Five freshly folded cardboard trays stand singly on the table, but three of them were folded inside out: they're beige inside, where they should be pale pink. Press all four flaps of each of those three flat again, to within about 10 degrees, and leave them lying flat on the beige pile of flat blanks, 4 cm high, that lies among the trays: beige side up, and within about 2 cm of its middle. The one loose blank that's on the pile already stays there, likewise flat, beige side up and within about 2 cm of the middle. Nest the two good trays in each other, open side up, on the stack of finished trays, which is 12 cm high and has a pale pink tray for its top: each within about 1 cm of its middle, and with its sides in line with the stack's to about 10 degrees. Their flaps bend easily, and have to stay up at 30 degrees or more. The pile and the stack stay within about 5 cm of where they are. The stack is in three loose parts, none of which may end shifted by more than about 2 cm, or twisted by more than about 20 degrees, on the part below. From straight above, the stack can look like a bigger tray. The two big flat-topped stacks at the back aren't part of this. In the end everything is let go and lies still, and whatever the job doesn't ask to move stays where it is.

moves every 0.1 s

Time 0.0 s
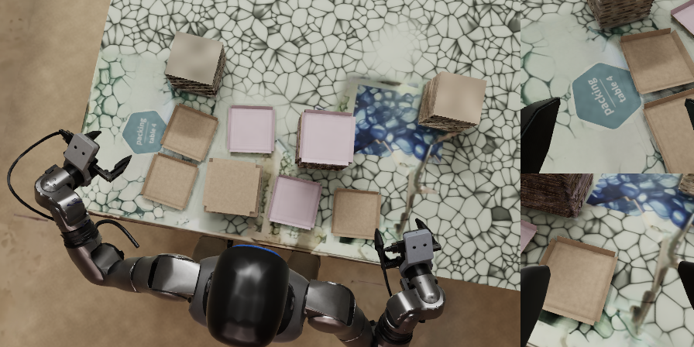C585 R575767248483559579598499522082e565763186 L429769289553559561579493439082e425758227

R492506501502490491460 L513504503504509504460
R484511502503481483460 L527507507507519508460
R480514504504473475460 L539510510511528513460
R479513505505470472466e485494481 L542512510512531515466e499496508
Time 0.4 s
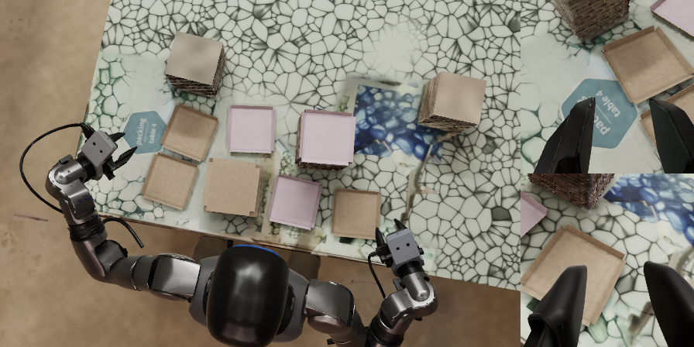C585 R570771248477561576589482542030e560765183 L438771292560560554563507423028e426759229

R480513504505470472478e489490481 L544513509512533515479e498492510
R479512505506469474492 L545512509512534514492
R480510506507469474500 L544512510512533513500
R483512504506470473500e501491493 L542513509512533515500
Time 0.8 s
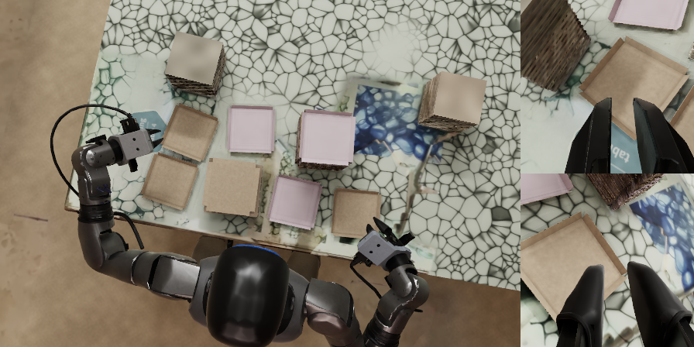C585 R563775250470564570558454567016e557763179 L454775296568563537525528407014e427757235

R483513502505471473500e504489494 L538515508512533516500e505492527
R482512502505470474500 L536516507511533516500e507491529
R482511503506470474500 L532517506511532515500
R483512502505470474500 L530517505511532514500
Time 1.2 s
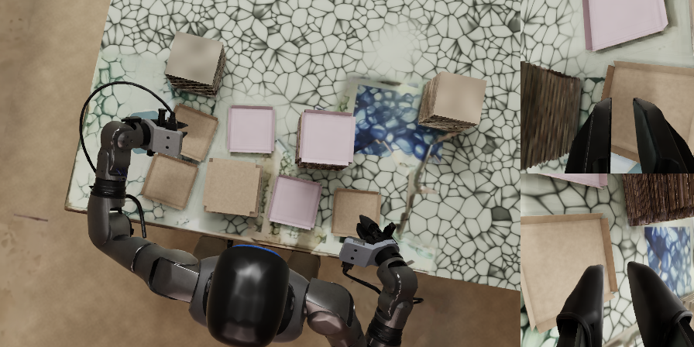C585 R558780250468570563515438577016e559761178 L466779299567572521480543412014e430755246

R483512502505470474500 L525518503511533515500
R483512501505470474500 L523517503511533516500e518492529
R482513501505470474500 L520517503511532516500e519489528
R482513501504470474500 L518517502511532516500
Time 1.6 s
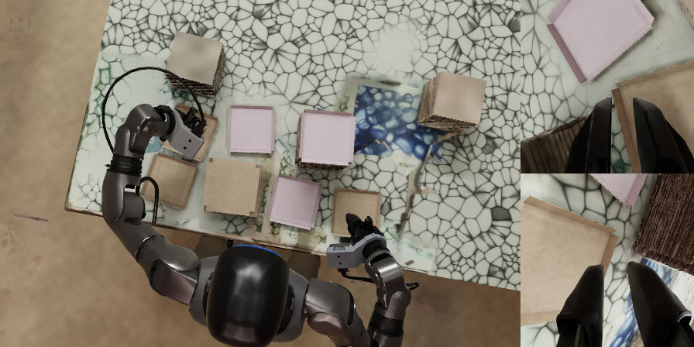C585 R553784251470577557468436570016e562761181 L475784301558581506440547435014e438753256

R481513501504470474500 L516516502511533515500
R480513501505470475500 L515515503512533516500
R479514501505470475500 L512514503512533516500
R479515501504469474500 L511514503512533516500e529483521
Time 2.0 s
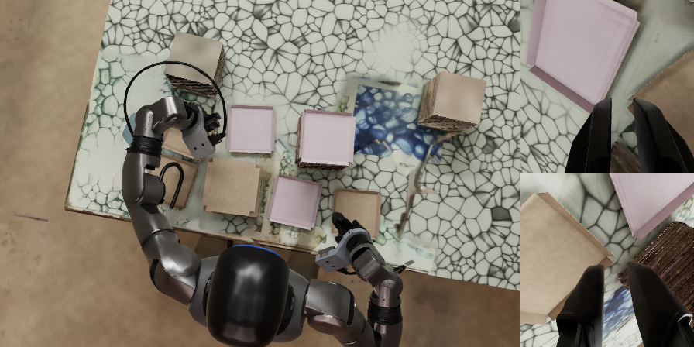C585 R547789252476582552429449548016e565763186 L481789302543590499413541472014e448751265

R477516501504469474500 L510512503511530514500e528482518
R476518500504470474500 L507513501510528514500
R484512498502480483500 L504509500506517509500
R491506497501490492500 L500503501503508505500
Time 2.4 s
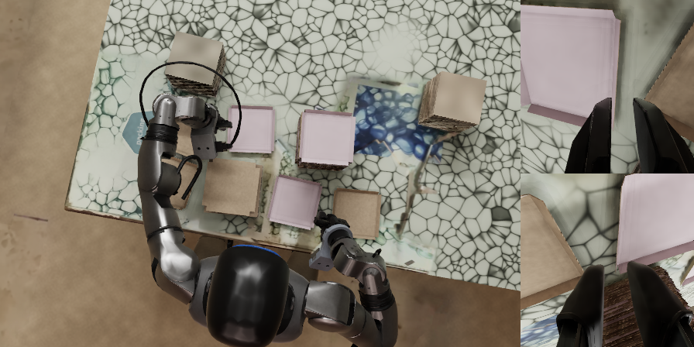C585 R541794253483586549408469522016e566766192 L483793302530595497405530501014e455746269

R496501497500497498500 L501498502
R497500499 L503496502
R497499499 L505494503
R497499500 L505494503
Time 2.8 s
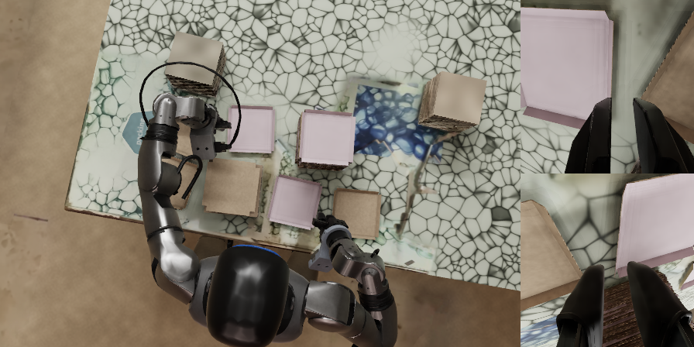C585 R540794253483586548407470521016e566766192 L482793302529596497404529502014e456746269

R498499500 L504495502
L503498500
L502498500
hold
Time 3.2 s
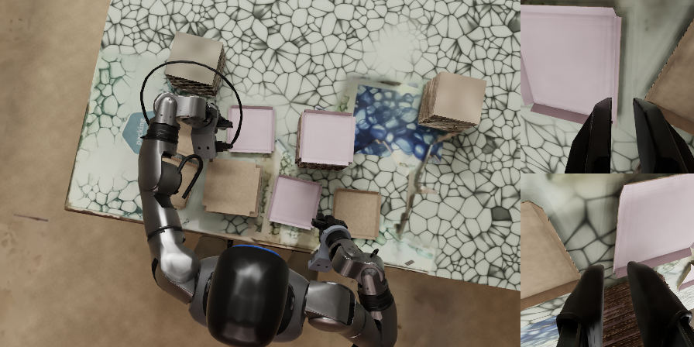C585 R540794253483586548407470521016e566767193 L483793303530595498405530503014e456746270

hold
hold
L503509501
L506517502500499500500
L504522502
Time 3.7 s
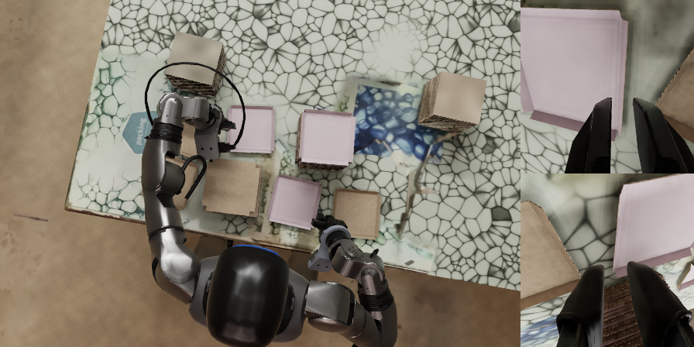C585 R540794253483586549407470521016e566767193 L485796303531595497405531503014e458747270

L503520503
L502515502
L500511501
L499507501
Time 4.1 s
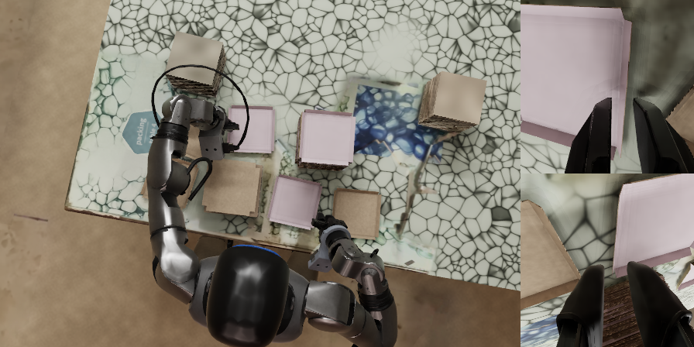C585 R540794253483586549407470521016e566767193 L487801303531595498405531503014e460747270

L500505501
L499503501
L499502501
L498501500
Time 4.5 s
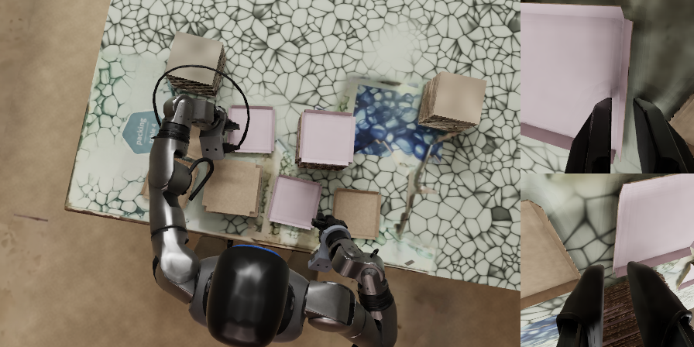C585 R540794253483586549407470521016e566767193 L487802303531595498405531502014e461747270

hold
hold
hold
hold
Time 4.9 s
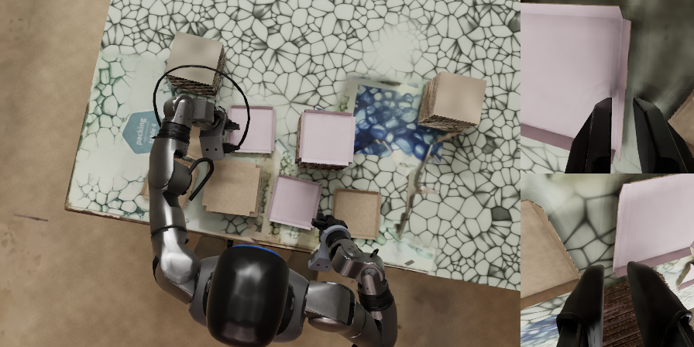C585 R540794253483586549407470521016e566767193 L487802303530595498405530503013e461747270

L499503500500499501486
L499504500500499501486
L500503500
L500503499
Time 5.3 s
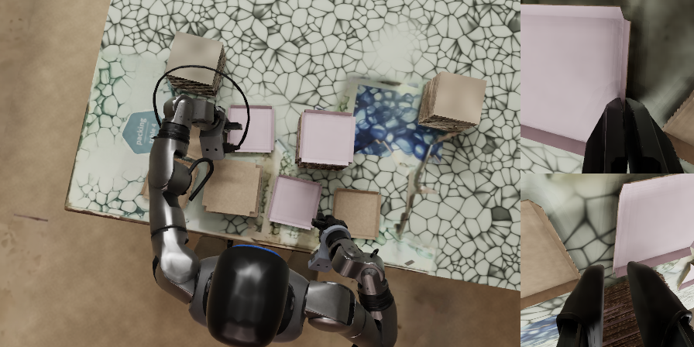C585 R540794253483586549407470521016e566767193 L487802303530595498405530502002e460747270

L502491499499500495500
L506477498499500489500
L510459496499500482499
L515446497500501477500
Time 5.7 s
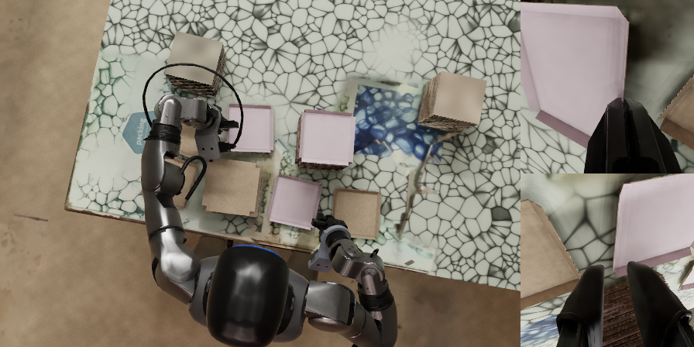C585 R540794253483586549407470521016e566767193 L487794303541591498409541500000e456747269

L518441498500502474500
L517443498500502476500
L511463499500501484500
L507482498500501492500
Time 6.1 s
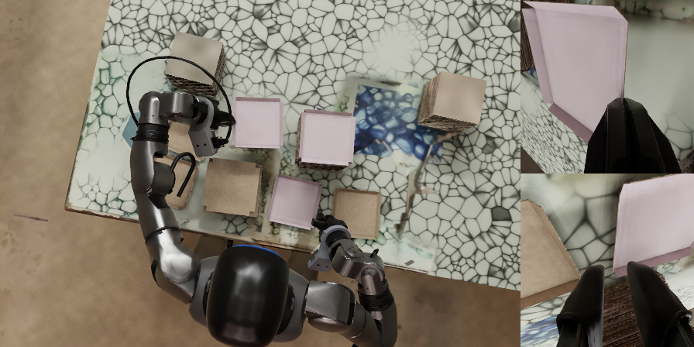C585 R540794253483586549407470521016e566767193 L491779302560580497420560500000e453744269

L504494499501501497500
L502496500
L501498501
L500498501
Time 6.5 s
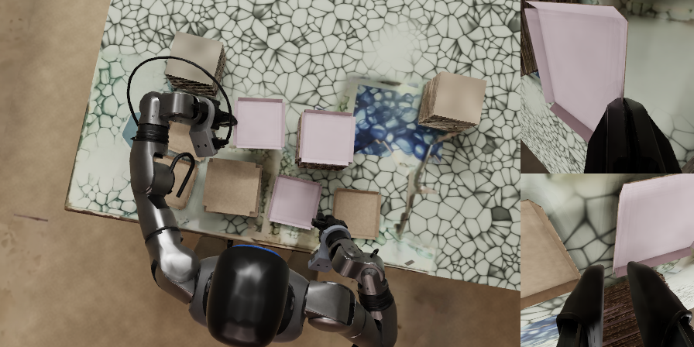C585 R540794253483586549407470521016e566767193 L492778302562579497421562501000e452744269

hold
hold
hold
R498507504 L497488491
R496514509500501500500 L493478482500500499500
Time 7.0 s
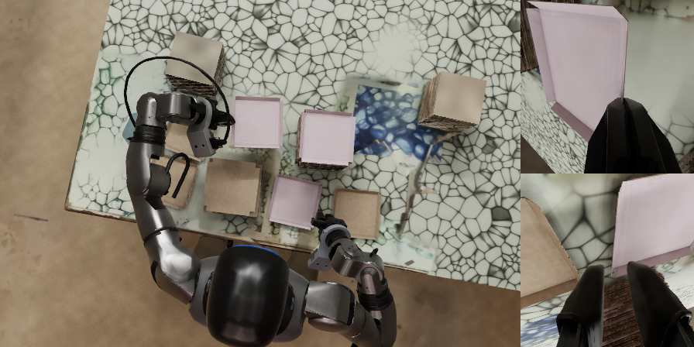C585 R540795254483585549407470520016e565767193 L490775301561579499421561501000e449744268

R495519510 L495464469498502497500
R495519509 L501457461498504495500
R497515505 L521461467497504494500
R498511503 L541470475497504494500
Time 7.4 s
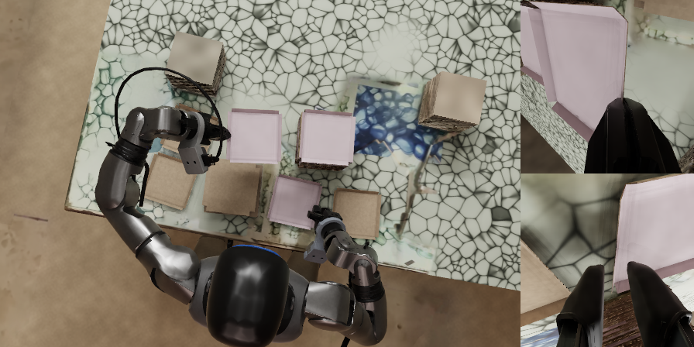C585 R539800257484585549407470521016e562771196 L492762291565576497424565504000e439739263

R498507501 L556486491497503494500
R497505502 L557498503498501496500
R497503501 L558507512499499497500
R498502500 L554509518500497498500
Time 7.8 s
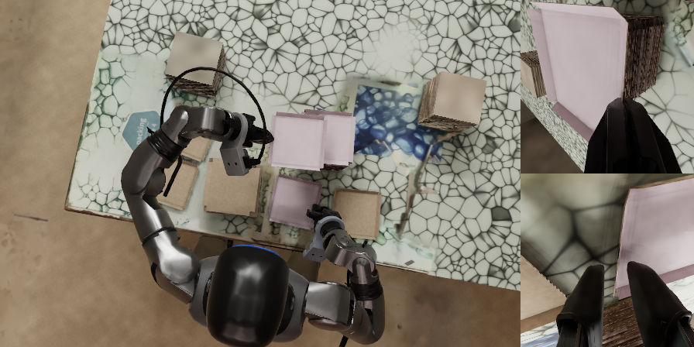C585 R538801258484585549407470521016e561772196 L514760290569572493429570507000e451741269

R498501499 L550509518500497498500
R499501499e494504500 L546509517500498499500
R498501499e494504500 L526507513
R499502499 L508505508
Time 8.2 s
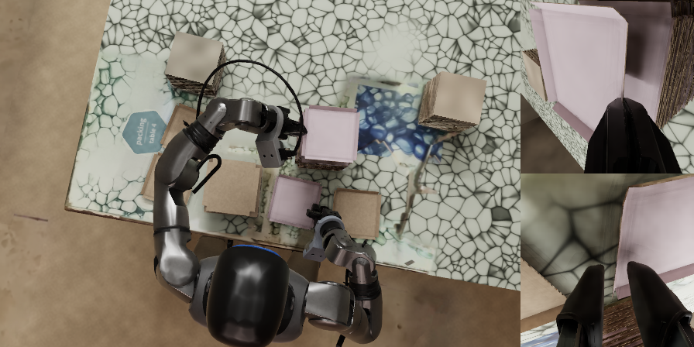C585 R538801258484585550407470521016e560773196 L529762294571570493430571506000e465741272

R499501499 L499502504
R499501499
R499501499
R499501499
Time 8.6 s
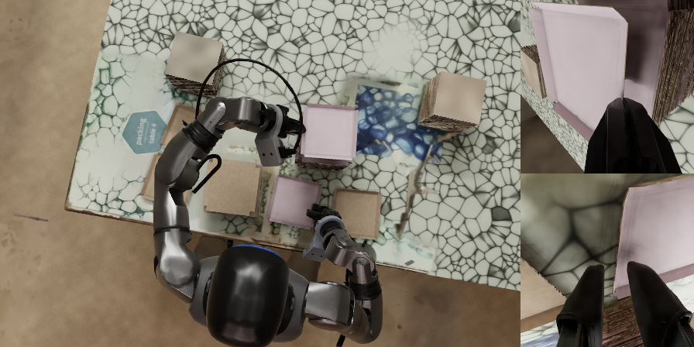C585 R538801258484585550407470521016e560773196 L528762295570571494429571505000e466741272

R499501499
R499501499
R499502499499500501485 L500508500500500508500
R499503499499500501485 L499517499501501516500
R499502499 L498521499502501521500
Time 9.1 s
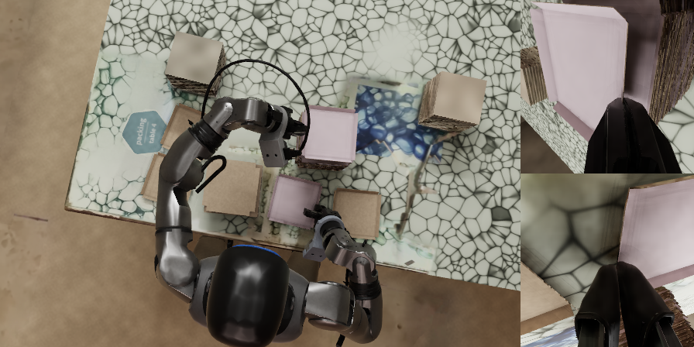C585 R538802258483585549407469521002e560773196 L529765294562578493422563507000e468740272

R500502499 L496521500502500523500
R500491499501500506500 L496514501501499516500
R500480499503500513500 L496508501500499508500
R498462500506500523500 L496504502
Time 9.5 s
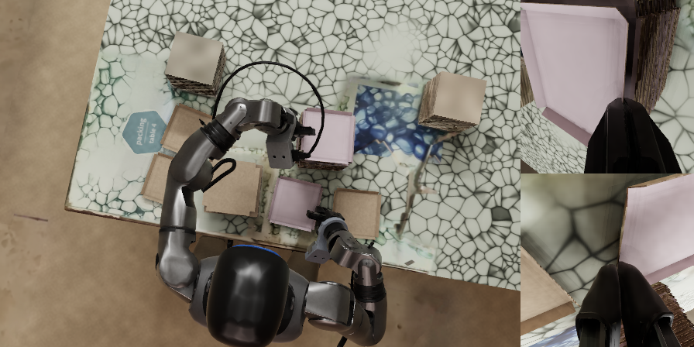C585 R538799257475583549410461521001e562771195 L528769294549587494413549508000e473738272

R498450503508501529500 L498502500
R498447504509501531500 L498501500
R498448505509501530500 L499501500
R499466504506501519500
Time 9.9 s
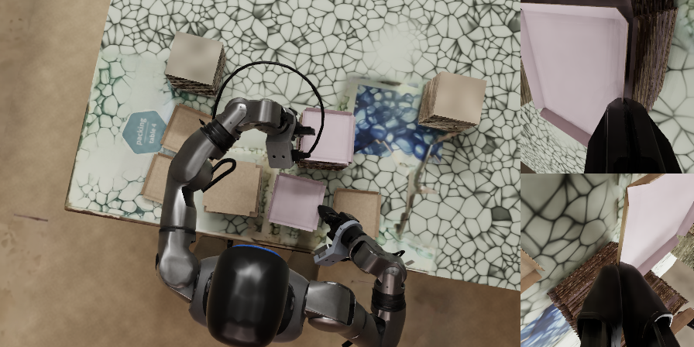C585 R537783257450567555428433517000e567765192 L528769294548587495413549507000e473738272

R500482502504501509500
R500493501502501503500
R501496501
R500496501
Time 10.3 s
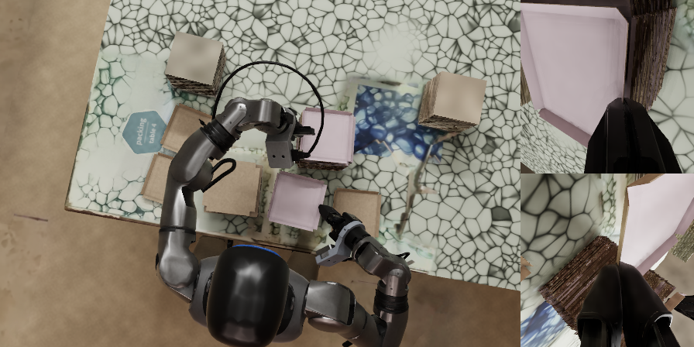C585 R537781257448564557432429517000e567764191 L528770295548587495413548507000e473738272

R500496501
R500497501
hold
hold
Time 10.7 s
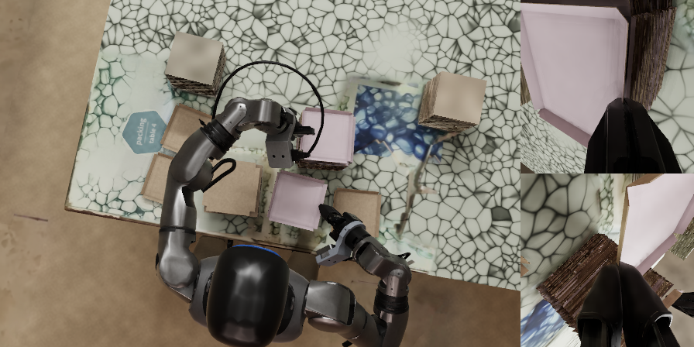C585 R537780258448563557432428516000e568764191 L528770295548588495413548507000e473738272

hold
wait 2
R504488496500494500500 L497493500500500500514
R507475492500488500500 L494485500500500500514
R513459492500482501500 L484481500495492497509
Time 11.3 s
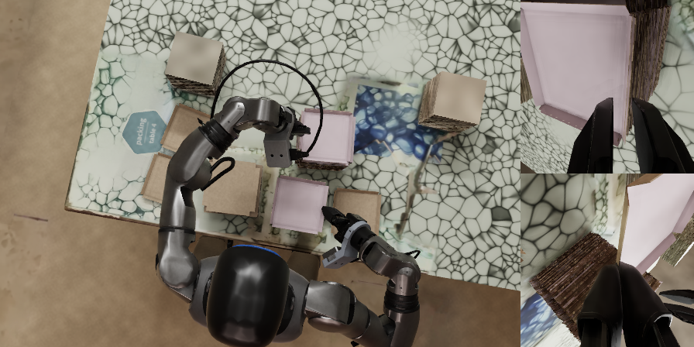C585 R539775256443564551429430509000e573758194 L526767295547588495412548506012e470737272

R516449494500480502500 L477481501491483495500
R520455515501485503500 L474491500486474493500
R522465534501492504500 L478498498484470492500e459504493
R522485550500501504500 L480502499483468491500e461503491
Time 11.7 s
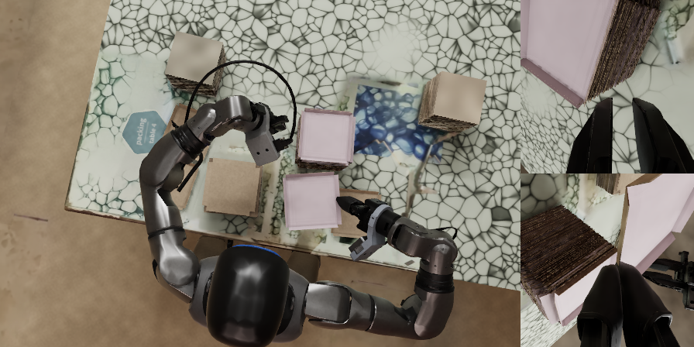C585 R544759263433562541430429493000e581743206 L515764297555584499420552471013e457739271

R522504553496507502500 L481505499482467492500
R522516555495511500500 L482507498481467492500
R522520556494511499500 L480504501482466492500
R521520553494511499500 L480502502483466491500
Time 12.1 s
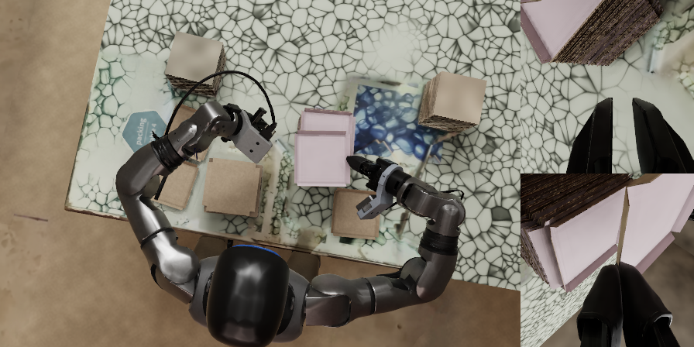C585 R549759283435559547432427498000e581742223 L508767296560580505444546431013e446741267

R520519548494510498500 L480503503484466492500
R517516528495507497500 L480503503484466492500
R511510511497504498500 L479503504484465492500
R507504501499502498500e503490497 L477504504483465492500
